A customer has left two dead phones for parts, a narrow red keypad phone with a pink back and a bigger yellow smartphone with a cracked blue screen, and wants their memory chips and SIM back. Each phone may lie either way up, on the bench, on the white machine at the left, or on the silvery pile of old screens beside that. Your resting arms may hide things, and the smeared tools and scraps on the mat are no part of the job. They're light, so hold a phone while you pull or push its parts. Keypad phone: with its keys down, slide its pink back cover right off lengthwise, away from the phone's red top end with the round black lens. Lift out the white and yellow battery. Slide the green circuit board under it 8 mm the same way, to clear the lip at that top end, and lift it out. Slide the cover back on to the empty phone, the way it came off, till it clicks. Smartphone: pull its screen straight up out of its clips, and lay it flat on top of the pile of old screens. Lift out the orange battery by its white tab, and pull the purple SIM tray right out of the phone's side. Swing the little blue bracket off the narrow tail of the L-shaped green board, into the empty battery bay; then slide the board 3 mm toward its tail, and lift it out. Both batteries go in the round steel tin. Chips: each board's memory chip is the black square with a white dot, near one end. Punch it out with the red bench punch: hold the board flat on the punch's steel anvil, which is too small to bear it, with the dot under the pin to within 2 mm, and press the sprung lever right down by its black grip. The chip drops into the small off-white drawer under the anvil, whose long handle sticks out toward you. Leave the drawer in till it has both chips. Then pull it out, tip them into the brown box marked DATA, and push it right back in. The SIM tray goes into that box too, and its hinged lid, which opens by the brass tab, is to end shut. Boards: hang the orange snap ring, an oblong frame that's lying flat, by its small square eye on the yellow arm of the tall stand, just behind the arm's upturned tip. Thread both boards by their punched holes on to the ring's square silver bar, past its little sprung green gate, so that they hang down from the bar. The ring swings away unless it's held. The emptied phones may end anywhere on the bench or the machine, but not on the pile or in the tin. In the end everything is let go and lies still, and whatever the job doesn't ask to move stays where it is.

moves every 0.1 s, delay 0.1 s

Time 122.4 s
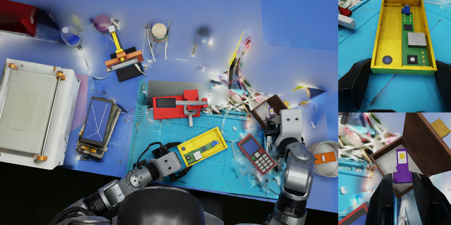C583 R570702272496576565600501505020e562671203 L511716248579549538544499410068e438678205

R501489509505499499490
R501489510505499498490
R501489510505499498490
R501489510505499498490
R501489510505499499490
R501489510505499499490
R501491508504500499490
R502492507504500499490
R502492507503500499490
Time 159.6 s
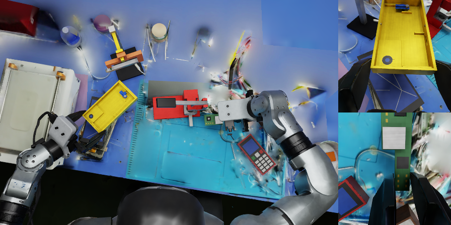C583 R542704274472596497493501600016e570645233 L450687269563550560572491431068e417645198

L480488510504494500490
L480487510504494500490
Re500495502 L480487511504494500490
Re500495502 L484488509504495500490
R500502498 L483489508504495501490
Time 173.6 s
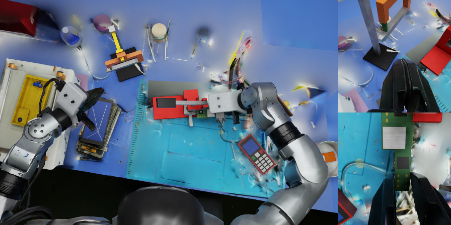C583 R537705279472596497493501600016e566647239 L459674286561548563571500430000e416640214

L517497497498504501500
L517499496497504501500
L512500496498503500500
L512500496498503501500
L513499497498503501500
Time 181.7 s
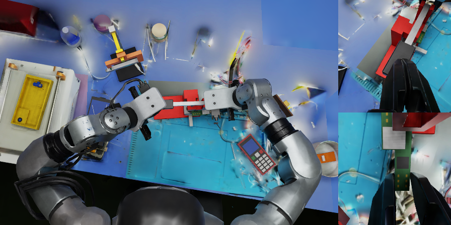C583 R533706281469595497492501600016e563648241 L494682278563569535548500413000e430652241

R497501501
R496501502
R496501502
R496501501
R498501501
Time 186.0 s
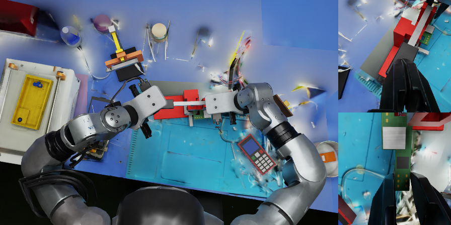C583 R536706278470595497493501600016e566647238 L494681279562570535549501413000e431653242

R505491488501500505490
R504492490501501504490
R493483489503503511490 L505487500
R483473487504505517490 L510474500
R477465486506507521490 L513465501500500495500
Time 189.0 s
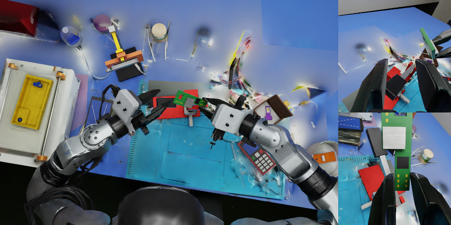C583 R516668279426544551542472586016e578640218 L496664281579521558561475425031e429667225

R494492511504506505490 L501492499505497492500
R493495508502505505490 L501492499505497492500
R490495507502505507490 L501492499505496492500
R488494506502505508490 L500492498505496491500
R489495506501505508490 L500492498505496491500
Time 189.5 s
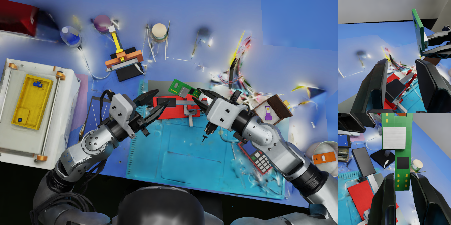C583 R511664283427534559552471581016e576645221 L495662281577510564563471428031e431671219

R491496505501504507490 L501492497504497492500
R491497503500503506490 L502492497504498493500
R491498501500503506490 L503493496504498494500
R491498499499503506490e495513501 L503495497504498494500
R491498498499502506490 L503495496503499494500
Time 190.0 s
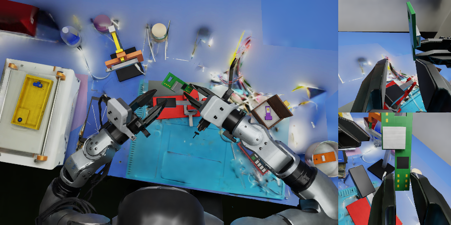C583 R507663285426526562558476578016e574650223 L494661281573500568565468431031e433674215

R493497499499502505490 L503495496503499494500
R495496500500502504490 L503495496502499495500
R495497500500502504490 L503495496502499495500
R495497499500501504490 L504495496502500496500
R495498499500501503490 L504496496502500496500
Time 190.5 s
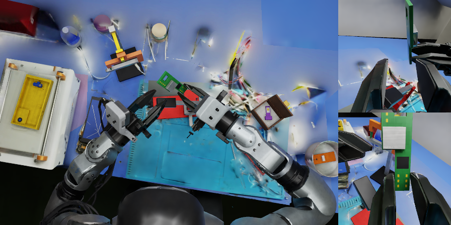C583 R504662285427521564561481577016e572653224 L493660281571495571565465432031e435676212

R496499498 L504496496502500496500
R497499498 L503495496503498493500
R499500498 L503493495504497491500
L503492495505495489500
L503493496504496491500
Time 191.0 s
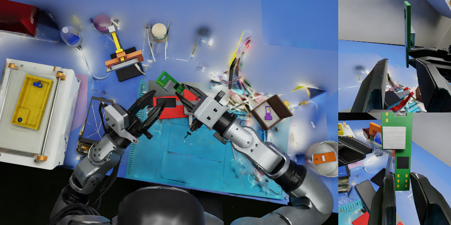C583 R503661285427520565562481576016e572654224 L493659280566487574565461435031e438678209

L504493496504497492500
L505492496503498493500
L505492496503497493500
L504492496503497493500
L504492495503497493500
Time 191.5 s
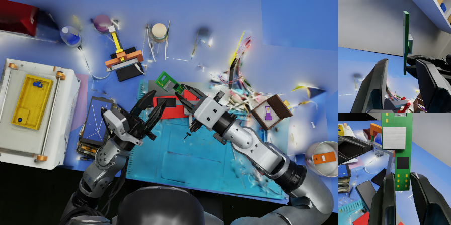C583 R503661284426520565562481576016e572654224 L493657280560478577565458437031e442681206

L504492495503497493500
L505494496502499495500
L504496496502500497500
L504497496
L504496496
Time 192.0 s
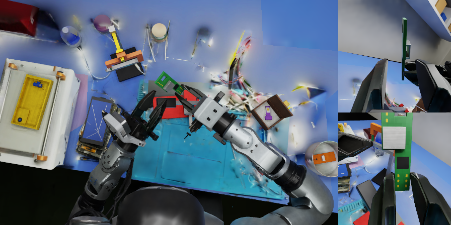C583 R503661284426520565562482576016e572654224 L493656280556474579566456439031e445682204

L505496496
L504496496
L504496496
L504496496
L504496496
L504496496
L504496496
L504497496
L503497497
L501498498
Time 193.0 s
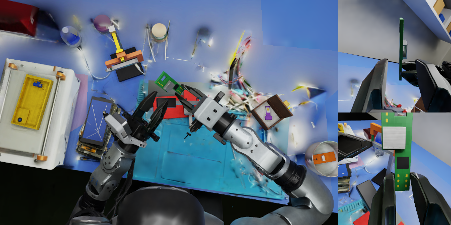C583 R503661284426520565562482576016e572654224 L494656279557473578564455438031e445682204

L501498499
hold
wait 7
L503497506499501498500
L506495511499502496500
L508497513498503496500
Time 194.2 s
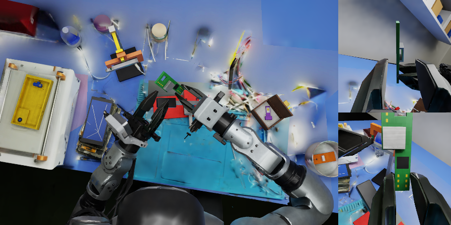C583 R503661284426520565562482576016e572654224 L495654280557471577563455437031e446682205

L506502512497502497500
L505503510497501499500
L504502509
L505502508
L505501507
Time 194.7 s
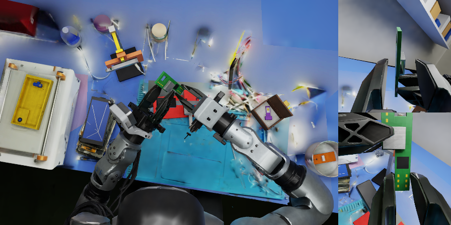C583 R503661284426520565562482576016e572654224 L498652285557470577561453436031e448683211

L505502507
L504502506
L503503504
L502503502
L501503501
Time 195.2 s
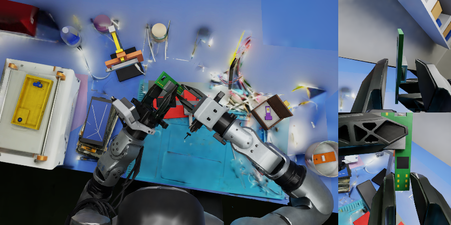C583 R503661284426520565562482576016e572654224 L499652286557471577561452437031e450683214

L501502501
L501502501
L501502501
L500502501
L500502501
L500502501
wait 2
L500501501500500500469
L500501501500500500469
L500501501500500500482
L501500499500501500492
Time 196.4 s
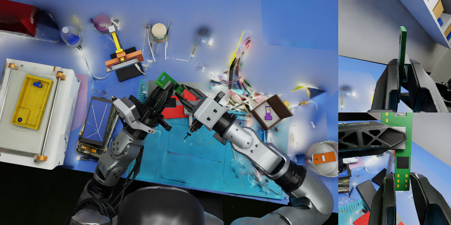C583 R503661284427520565562482576016e572654224 L499653287557471577561452437009e450683214

L501500499500501500492
L501499499500501500492
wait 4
R499500500500500501514
R499500500500500501513
R500500500500500500510
hold
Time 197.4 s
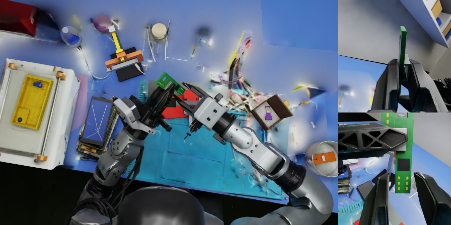C583 R503661284426520565562482576027e572654223 L500652286558471576560451436009e450683214

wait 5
R504499497
R509497494
R512495490
R511492489
R507493492
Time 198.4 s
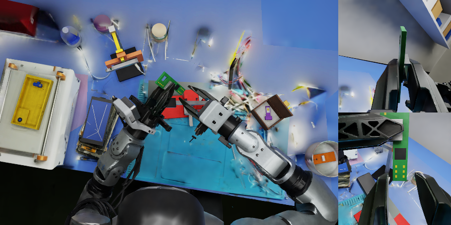C583 R507661281427522565563482576027e574652221 L500652286558471577560451437009e450683214

R503490501
R502489508500499502500
R504489513499499502500
R506492515
R506491515499499501500
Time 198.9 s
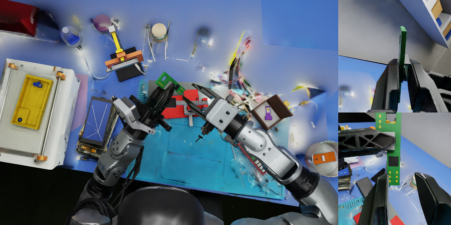C583 R508657284425519564561482577027e575650221 L500652286558471577560451437009e449683214

R505492515
R503494515498499501509 L494502499500498501492
R500497516497499501509 L489504497499496502492
R497501516496498501505 L484504496499494503492
R496503516495498501500 L482502495500493503492
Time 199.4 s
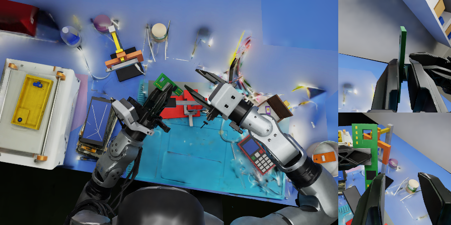C583 R509654290423519561559484579035e573649226 L497654286556474579563452439009e448683211

R497503516495498500500 L482502495500493503492
R497503516495499500500 L482502495499493503492
R497503514496499500500 L484501496500494502492
R494506511496499499500 L484502497500494503492
R492509510496498499500 L483503497499494503492
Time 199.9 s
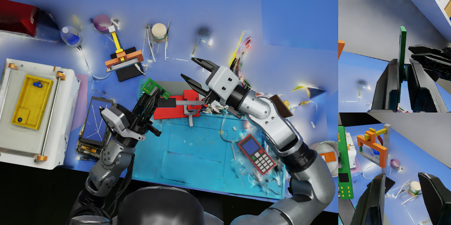C583 R507654296421522558557490582035e569649232 L490656284550477584570453446009e445682206

R490511509496498498500 L482503496499493504492
R489512509495498498500 L482503496499493503492
R489512508495498498500 L482503496499493504492
R489512508495498499500 L481503496500493504492
R492509507497499499500 L484502497500494503492
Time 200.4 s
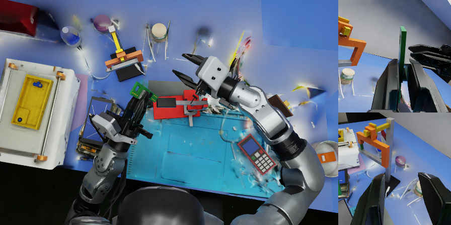C583 R502658299420527553554494584035e566650237 L484658282544481588576456453009e443680202

R490509506497499498500 L485502497500494503492
R488509505497498497500 L485502497500494504492
R486509504497497497500 L483504497499494504492
R487510504497498497500 L482504498499493504492e491493491
R486510504497498498500 L482504498499493504492e491492491
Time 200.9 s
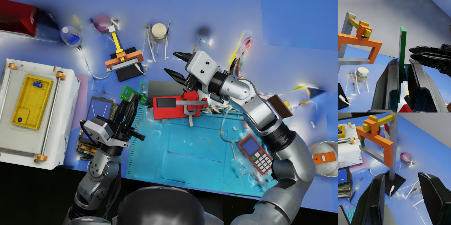C583 R497663301419532549551498586035e561651241 L477660281536485592582460460009e441678197

R486510504497498498500 L482504497499493504492
R489508504498498498500 L485504497499495503492
R488506504498498497500 L485503499500494504492
R485504504499497496500 L485504499500494504492
R483504504499497496500 L483505499500493505492
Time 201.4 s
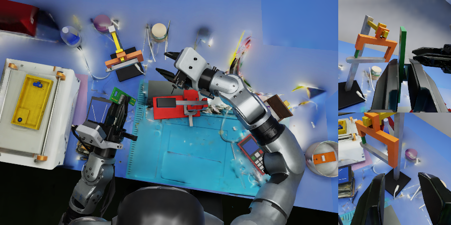C583 R491666302418536545548500588035e556651245 L471661281530487594587463467010e439676194

R484505504499497495500 L481507500499493505492
R484504504498497495500 L481507500499493505492
R483504505498497495500 L482507500498493505491
R487504504499498496500e484499507 L485506499499494505491e493494496
R493503503e490502503 L485507501499494505492e493494497
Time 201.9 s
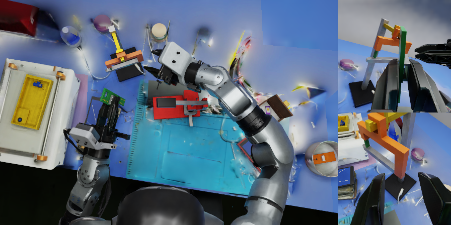C583 R484669303419543539544501590035e550649249 L465663281522489597592468475010e438675192

R498499502 L484509502499494506491
R499496502 L483511502498493505491
R498497501 L481511502498492506492
R498497501 L480509503499491507492
R498497500 L484507502499493506491
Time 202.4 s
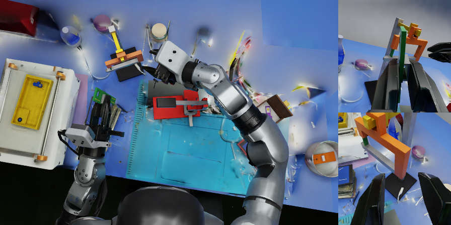C583 R484669304419544540544500590035e549650249 L459666282514491599595474484009e437674192

R498497500 L485508503499493506492
R498497500 L485509505499493506492
R497496500 L484511507499492507492
R497496500 L483511508499492507492
R498497501 L484512507499492507492
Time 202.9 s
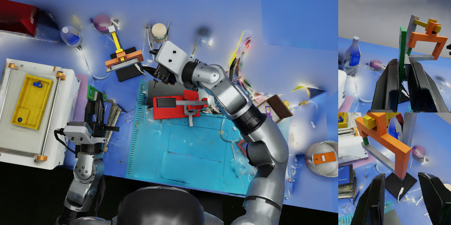C583 R484669304419544540544500590035e549650249 L454669285506493600598482493010e438675194

R498497500 L486513508499491507492
R498497501 L489513510500491507492
R498497500 L492513511500492506492
R498497501 L492514510499492506492
R497497500 L492513509499493506492
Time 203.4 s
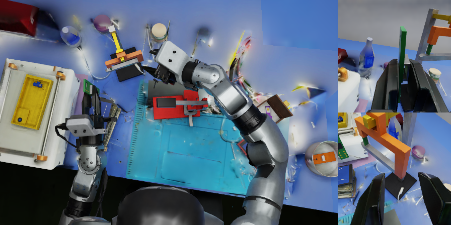C583 R484669304419544540544500590035e549650249 L450674290495492600599490504010e441678198

R498497500 L494510506499495505491
R498497500 L496509505500494504492
R497496500 L498509505500493504491
R498497501 L499510506500493504492
R498497501 L500510506499494504492
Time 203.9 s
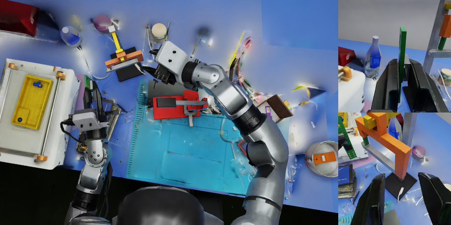C583 R484669304419544540544500590035e549650249 L449676293488491599599495512010e444680201

R498497501 L500510505499494504492
R498497501 L500508505500494503492
R498496500 L499508504500495503491
R498497500 L499506503500496503492
R498497500 L501505502499497502492
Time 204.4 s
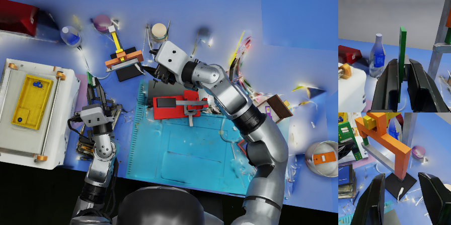C583 R484669304419544540544500590035e548650249 L449679295480490598598498520010e447682204

R498497500 L503504501
R498497500 L504503501
R498498500 L504504501499498501491
R498498500 L504503502
L504504502
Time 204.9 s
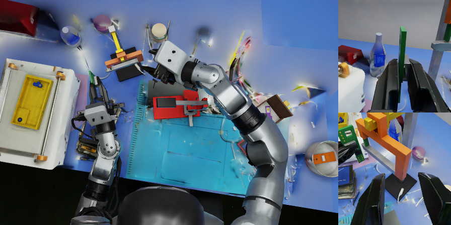C583 R484669304419544540544500590035e548650249 L450680296477489597597499523010e449683206

L504504501499498502492
L504504501
L505503501
L504503501500499501492
L504503502500498501491
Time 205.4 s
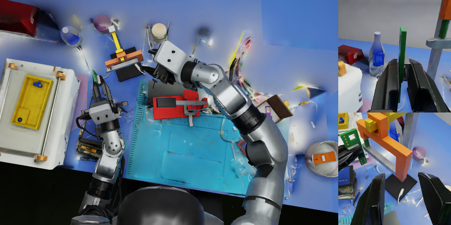C583 R483668304419543539544500590035e548650249 L452681297476489596597500524010e450683207

L504503502
L504502501
L503501500
hold
hold
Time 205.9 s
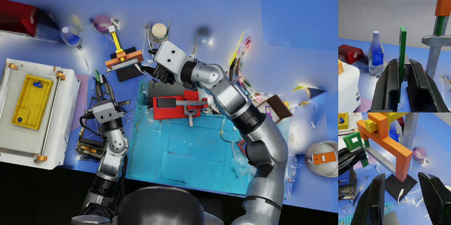C583 R483668304419543540544500590035e548650250 L453682297474489596597501526010e452684208

hold
R498501501500500501495
R496501502501500501495
R495502503
R496503503501501501500
R497504503
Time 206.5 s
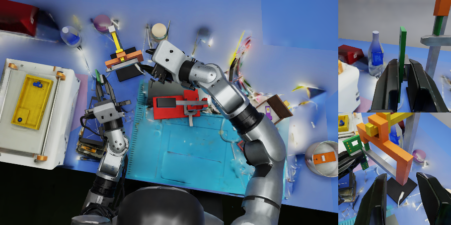C583 R482668305418541540544499590031e547650250 L453682297474489596597501526010e452684208

R497504503501500501500
R498506502
R497506501
R498505500500500500500
R498505500
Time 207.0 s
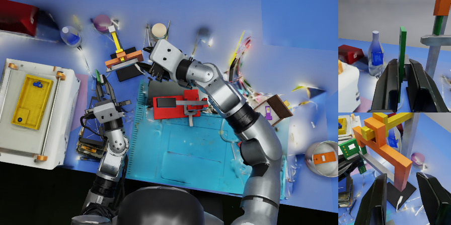C583 R480669306418540541544498590031e545651250 L453682297474489596597501526010e452684208

R498504501
R497506501
R497506501
R496505501
R497504501
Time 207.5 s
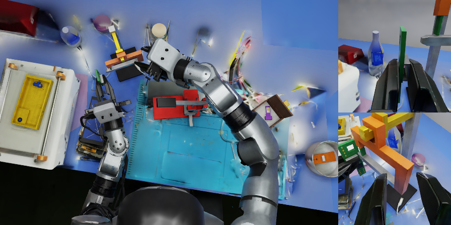C583 R479670306418539541544498590031e544651250 L453682297474489596597501526010e452684208

R497504501
R498504500
R499503499
R500503499
R499502499
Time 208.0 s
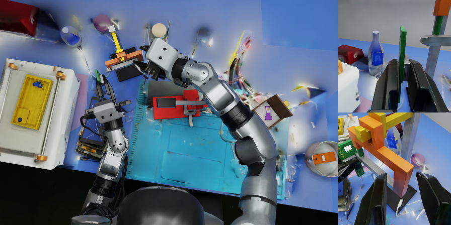C583 R478670307418539542545498589031e543651251 L453682297474489596597501526010e452684208

R499502499
R500502498
R500503498
R500503498
R500503498
R500503498
R500503498
R500503498
R500503498
R500503499
R500502499
hold
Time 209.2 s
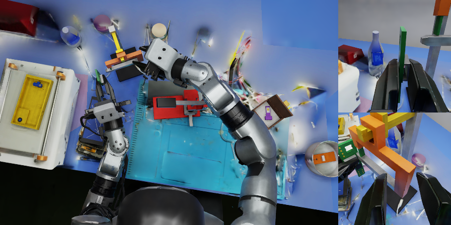C583 R478670307418539541544498590031e543651251 L453682297474489596597501526010e452684208

hold
R501501500500500500474
R501501500500500500474
R501501500500500500486
R501501500500500500490
